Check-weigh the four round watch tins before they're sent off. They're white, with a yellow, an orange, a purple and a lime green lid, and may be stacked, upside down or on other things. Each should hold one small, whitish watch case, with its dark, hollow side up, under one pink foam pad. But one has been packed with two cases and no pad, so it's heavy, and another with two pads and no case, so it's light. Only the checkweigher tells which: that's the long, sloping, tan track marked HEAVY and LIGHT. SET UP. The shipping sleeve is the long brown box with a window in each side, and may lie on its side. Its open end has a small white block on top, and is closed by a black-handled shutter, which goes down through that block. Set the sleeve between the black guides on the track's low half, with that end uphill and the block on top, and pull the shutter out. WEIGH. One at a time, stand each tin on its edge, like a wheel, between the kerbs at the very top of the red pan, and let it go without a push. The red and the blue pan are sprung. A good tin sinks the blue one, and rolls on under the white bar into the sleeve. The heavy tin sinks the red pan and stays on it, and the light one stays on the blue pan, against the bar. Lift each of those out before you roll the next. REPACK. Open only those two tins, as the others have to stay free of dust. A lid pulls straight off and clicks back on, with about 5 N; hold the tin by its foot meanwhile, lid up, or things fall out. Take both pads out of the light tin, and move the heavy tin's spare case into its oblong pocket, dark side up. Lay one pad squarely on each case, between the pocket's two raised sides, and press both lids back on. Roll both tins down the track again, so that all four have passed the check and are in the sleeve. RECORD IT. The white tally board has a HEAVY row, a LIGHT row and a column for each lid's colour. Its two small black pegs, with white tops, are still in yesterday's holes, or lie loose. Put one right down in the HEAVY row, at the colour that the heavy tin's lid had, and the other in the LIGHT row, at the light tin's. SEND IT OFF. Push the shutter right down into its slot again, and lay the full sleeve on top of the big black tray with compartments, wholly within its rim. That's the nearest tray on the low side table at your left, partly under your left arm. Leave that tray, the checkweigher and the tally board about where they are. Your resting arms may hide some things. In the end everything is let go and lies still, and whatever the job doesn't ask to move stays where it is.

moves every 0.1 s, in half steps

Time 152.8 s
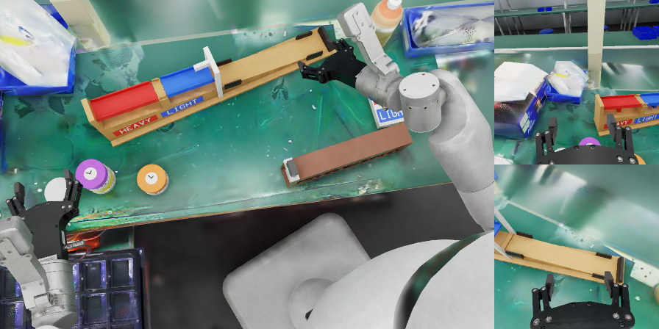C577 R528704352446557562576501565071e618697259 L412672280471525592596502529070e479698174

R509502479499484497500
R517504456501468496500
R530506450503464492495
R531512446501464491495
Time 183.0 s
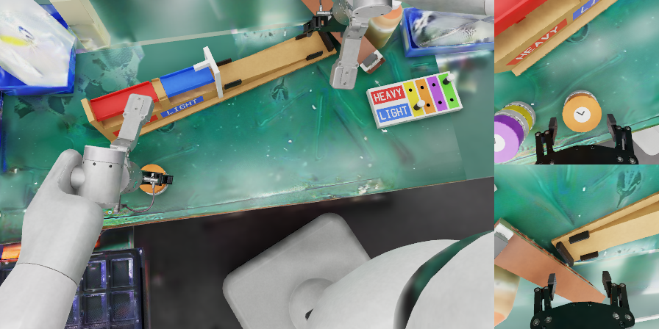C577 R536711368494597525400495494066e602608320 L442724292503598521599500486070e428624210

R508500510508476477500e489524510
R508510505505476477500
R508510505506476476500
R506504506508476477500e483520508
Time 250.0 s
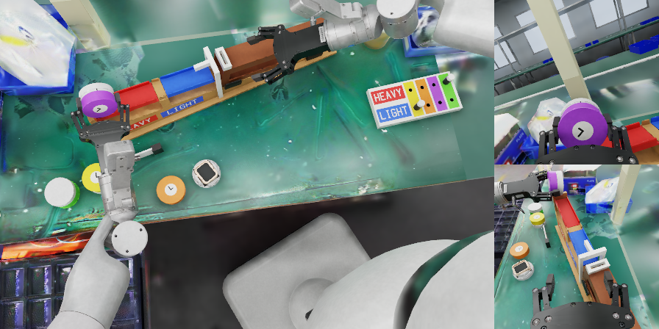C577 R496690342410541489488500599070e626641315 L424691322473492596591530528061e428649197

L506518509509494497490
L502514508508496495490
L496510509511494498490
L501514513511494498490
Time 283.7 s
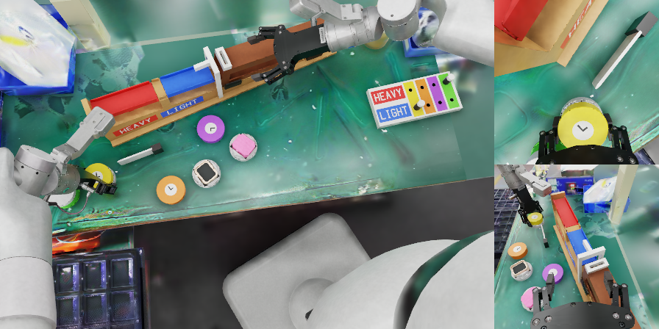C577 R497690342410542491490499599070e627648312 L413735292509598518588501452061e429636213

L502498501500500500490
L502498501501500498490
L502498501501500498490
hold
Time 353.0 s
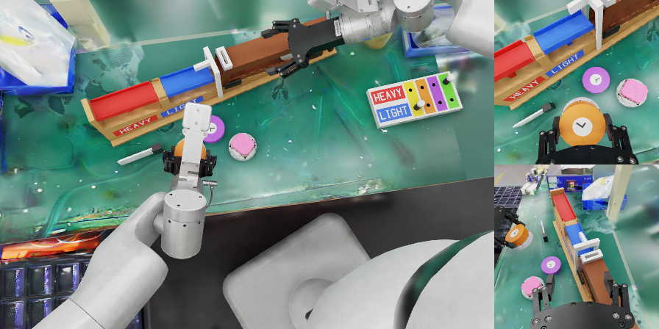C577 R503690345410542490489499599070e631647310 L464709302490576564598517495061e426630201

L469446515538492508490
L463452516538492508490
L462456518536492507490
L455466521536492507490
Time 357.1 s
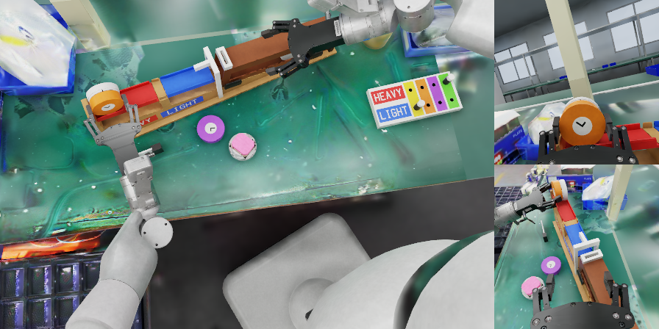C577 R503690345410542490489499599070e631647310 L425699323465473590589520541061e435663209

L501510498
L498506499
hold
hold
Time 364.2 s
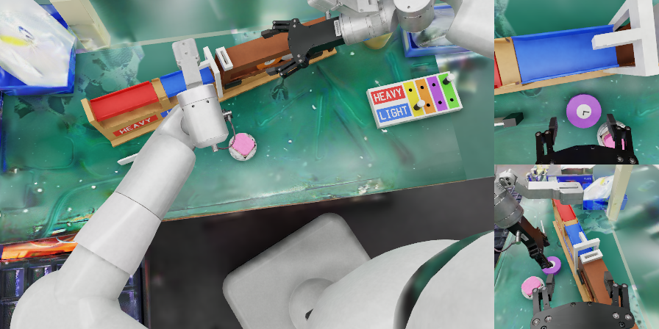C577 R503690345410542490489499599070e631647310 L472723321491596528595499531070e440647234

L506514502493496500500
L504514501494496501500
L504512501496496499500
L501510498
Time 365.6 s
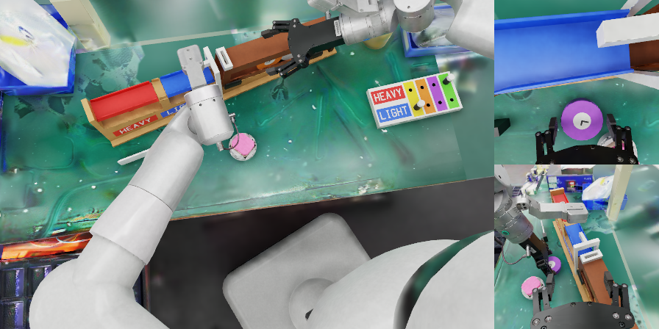C577 R503690345410542490489499599070e631647310 L473732321491597524594500534070e444651237

L501518498e507520497
L501516498e507522497
L501514498
L499512502
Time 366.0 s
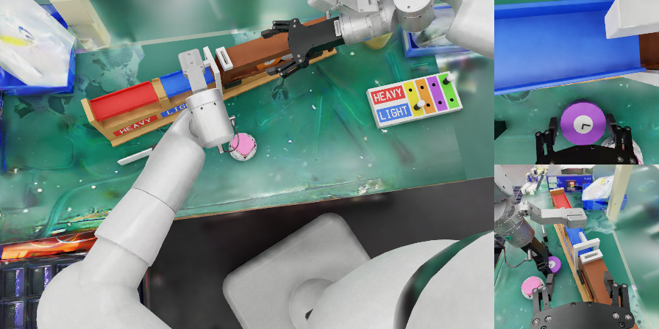C577 R503690345410542490489499599070e631647310 L473736321491597524594501534070e445654236

L501512503
L502508501500500500480
L501504498499500502480
L500500500499500502486
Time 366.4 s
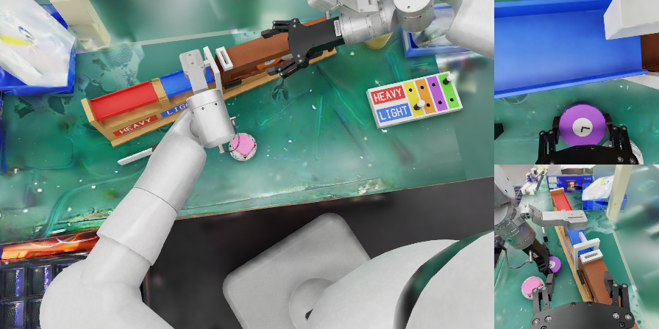C577 R503690345410542490489499599070e631647310 L473737321491597524594501534061e445655237

L498500499500500500490
L498502499500500500490
L498502499500500500490
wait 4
L498494499
L498488499
L500476500
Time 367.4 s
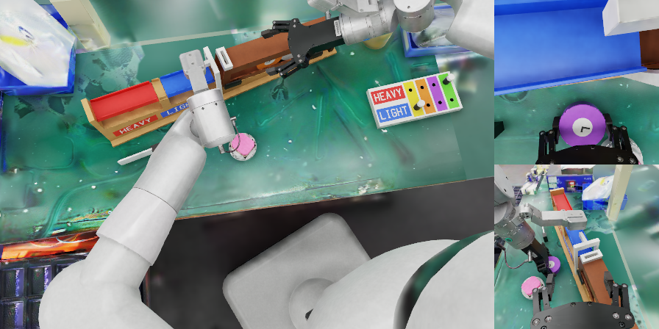C577 R503690345410542490489499599070e631647310 L473736321491597523594501534061e445654237

L499466502
L499442504502510501490
L501422503502520501490
L524434492503524499490
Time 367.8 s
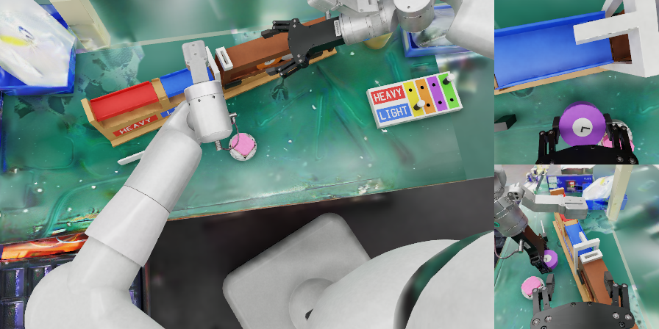C577 R503690345410542490489499599070e631647310 L474725320493597524597501525061e442649236

L548458479503522499490
L539482480501514498490
L533492483500512500490
L534496481500512500490
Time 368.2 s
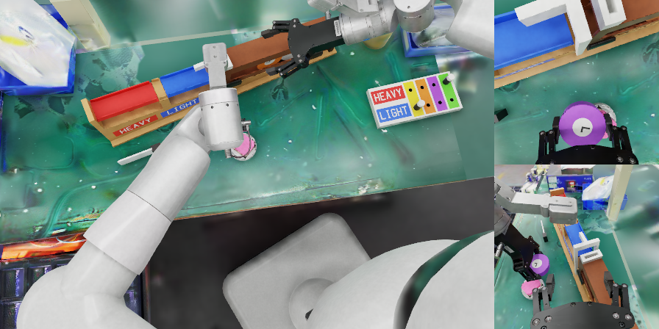C577 R503690345410542490489499599070e631647310 L482722316496597525599501514061e441648235

L538496482500514500490
L529498485502510501490
L518506490502510501490e498488503
L513514492500508500490e498488503
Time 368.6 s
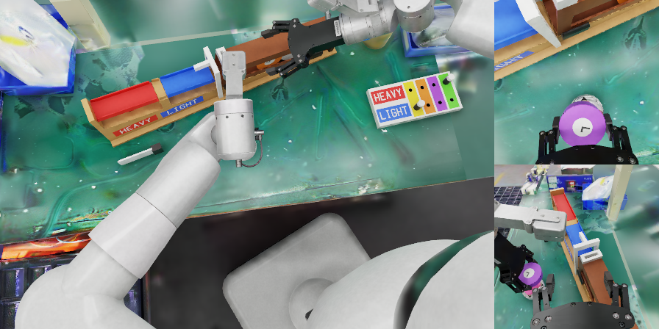C577 R503690345410542490489499599070e631647310 L488723313498597525600501506061e441647235

L505510496500506500490
L508508498500506500490
L508510498500506500490
L509512497500506500490
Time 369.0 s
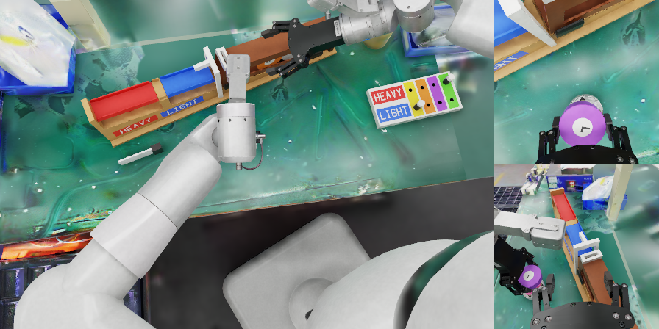C577 R503690345410542490489499599070e631647310 L489725312498597526600501502061e441647235

L509512497500506500490
L508508498
L506504499
hold
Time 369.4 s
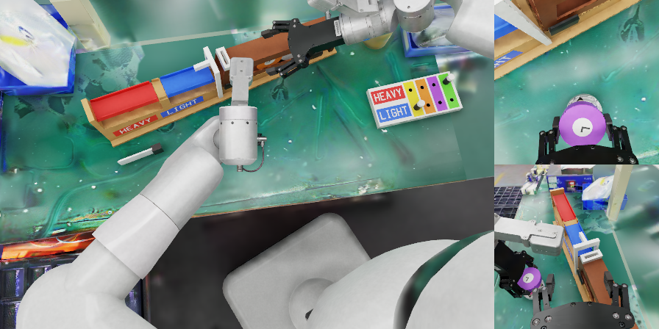C577 R503690345410542490489499599070e631647310 L489726312499597526600501500061e441648235

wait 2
L506502499
L509506497
L509508497
L504510498
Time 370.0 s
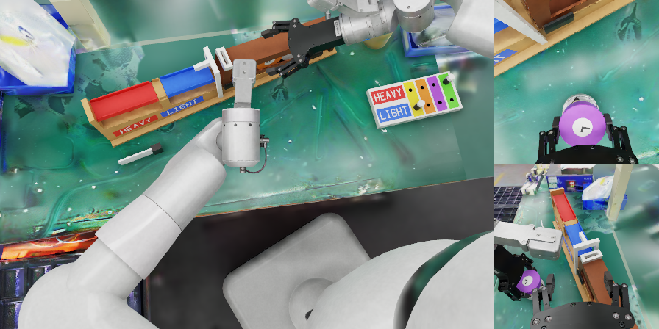C577 R503690345410542490489499599070e631647310 L491728312499597526600501500061e442649235

L500512500
L500514500
L500514500
L500514500
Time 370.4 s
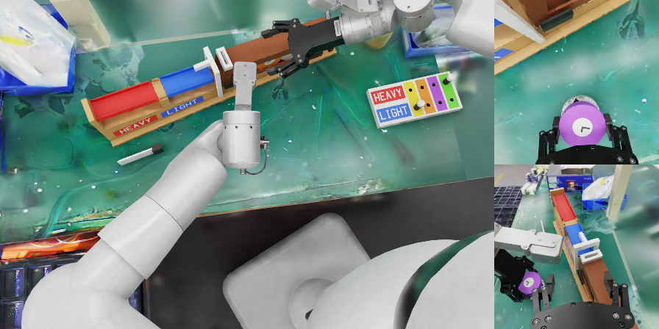C577 R503690345410542490489499599070e631647310 L491730312499597526600501500061e442650235

L500514500
L500512500
L500512500
L501514498
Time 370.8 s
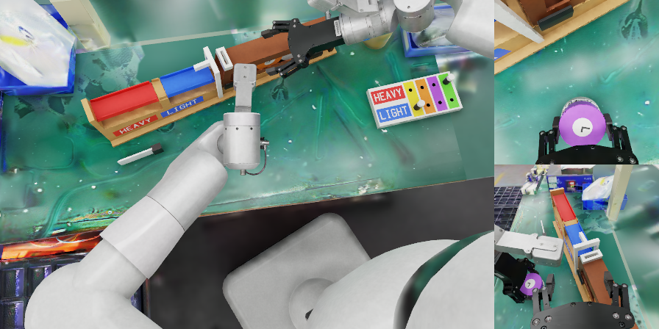C577 R503690345410542490489499599070e631647310 L491732312499597526600501500061e443651235

L501514498
L500508500
L498508496
L500500500
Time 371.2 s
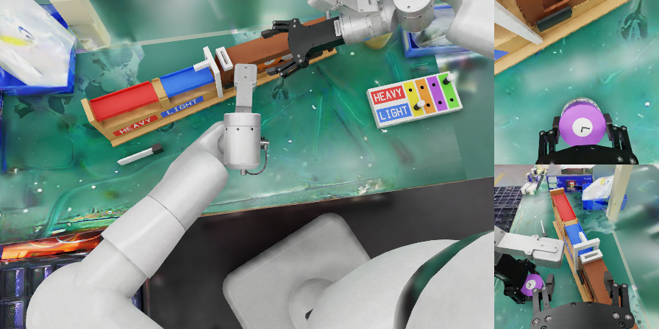C577 R503690345410542490489499599070e631647310 L491733312499596526600501500061e443651236

hold
hold
hold
hold
L498494499
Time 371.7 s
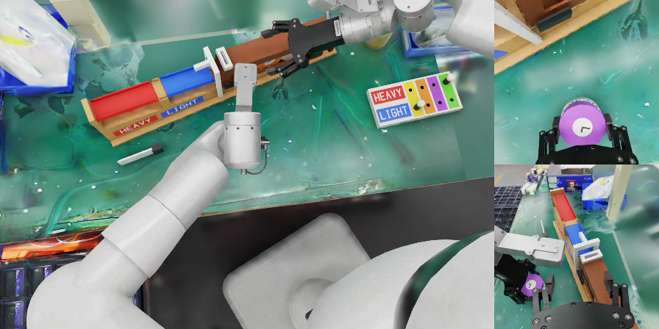C577 R503690345410542490489499599070e631647310 L491733312499597526600501500061e443651236

L498488499
L498476499
L498466503
L488444507518498505490
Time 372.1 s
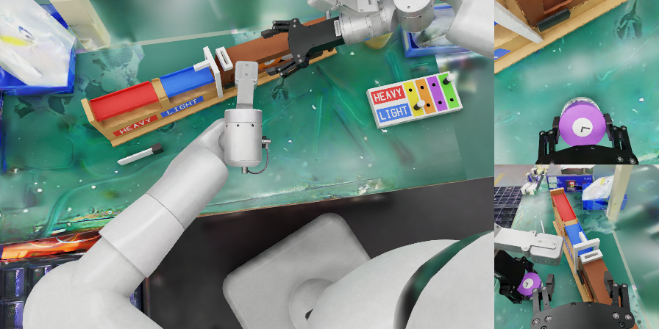C577 R503690345410542490489499599070e631647310 L491728312499596527600501500061e442649235

L480428508534496510490
L470426506537496512490
L464428508537496512490
L454430508537496512490
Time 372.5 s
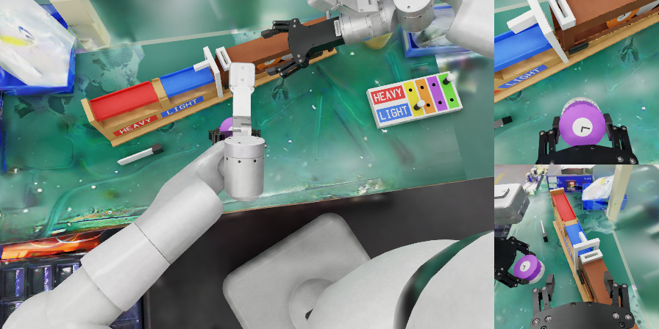C577 R503690345410542490489499599070e631647310 L485714314490585551599510504061e435647226

L452434507537496512490
L447438508538496511490
L446446505537496510490
L440458504534494510490
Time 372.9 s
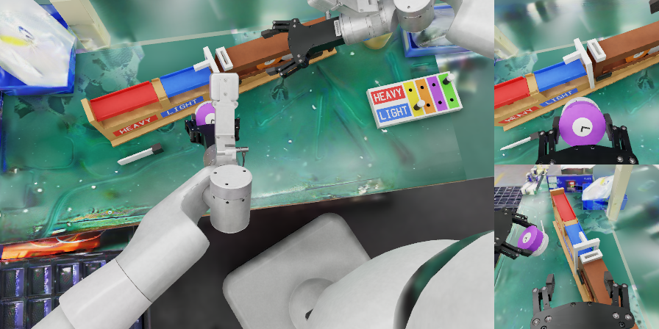C577 R503690345410542490489499599070e631647310 L474701317481566573598516511061e430646214

L437462504534496510490
L432474506534496510490
L427482505533494512490
L455496499519496508490
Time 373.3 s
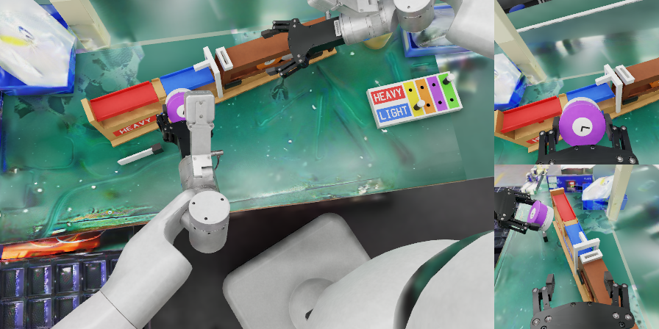C577 R503690345410542490489499599070e631647310 L462695319475545586596520517061e428646204

L451504502520496506490
L437498509531496508490
L445510500517494507490
L448508499517496507490
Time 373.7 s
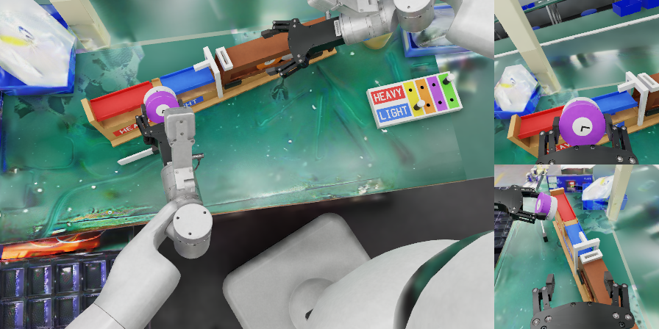C577 R503690345410542490489499599070e631647310 L452694320472528592595522523061e428648199

L436494506531496511490
L446506498519494508490e506524480
L450508496517496507490e508526481
L435492498531496508490
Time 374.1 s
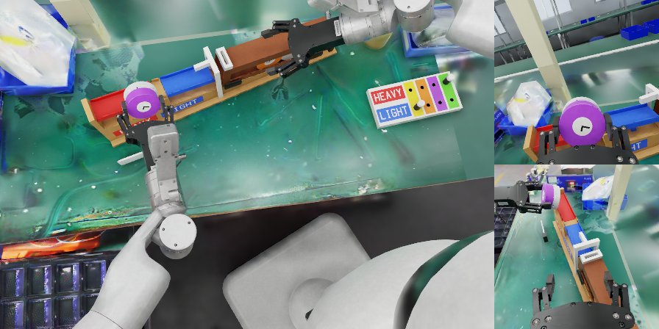C577 R503690345410542490489499599070e631647310 L442692321469508595593522529061e429652196

L444502494520494506490
L454504497517496507490
L454494501523496508490
L451502499519496508490
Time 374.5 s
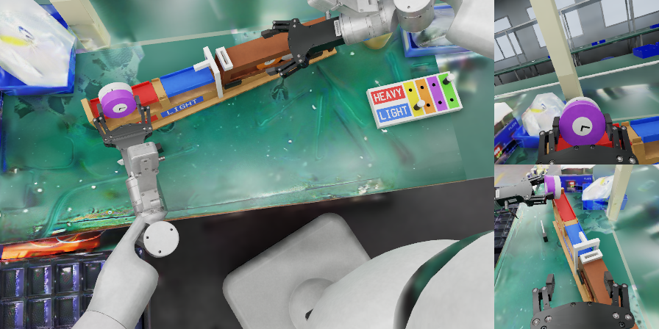C577 R503690345410542490489499599070e631647310 L432692320467492594591522534061e430656196

L471502500511498505490
L477506506509498504490
L482508512512498503490
L481510511512496503490
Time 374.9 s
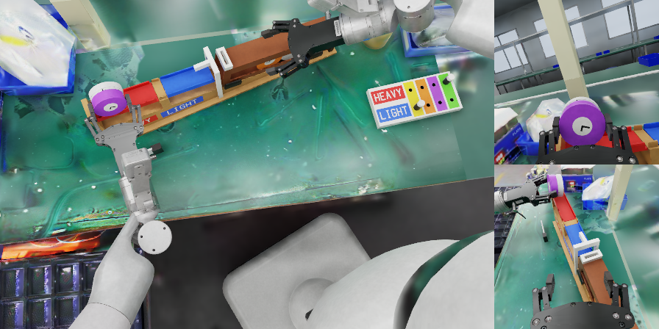C577 R503690345410542490489499599070e631647310 L428694322466483593590522537061e432659199

L485508509511498502490
L487506508508498503490
L488506507508498503490
L488504507508498503490e513522509
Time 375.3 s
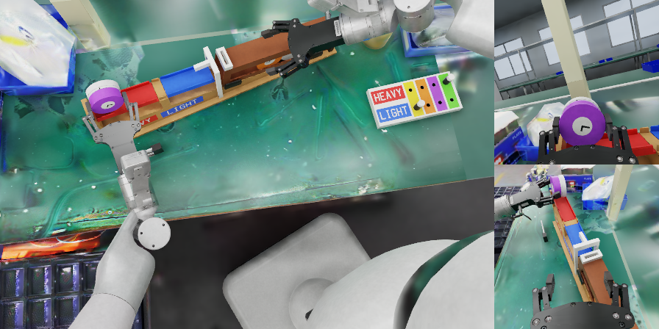C577 R503690345410542490489499599070e631647310 L426695324466477591590521539061e434663202

L487506506508498503490e513522509
L490504505
L493502503
L497498501
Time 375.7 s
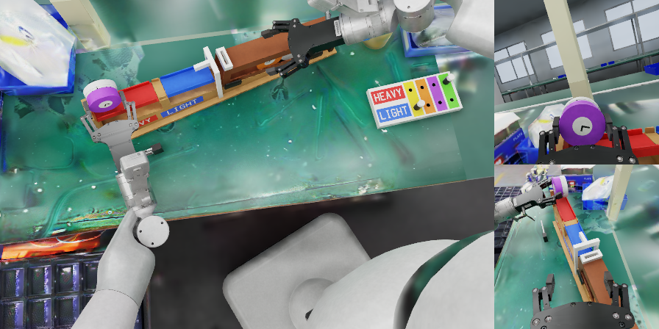C577 R503690345410542490489499599070e631647310 L425696324466475590589521540061e435666203

L497498501
L497496501
L497496501
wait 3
L502504497
L504510493
L504508493
L504512498
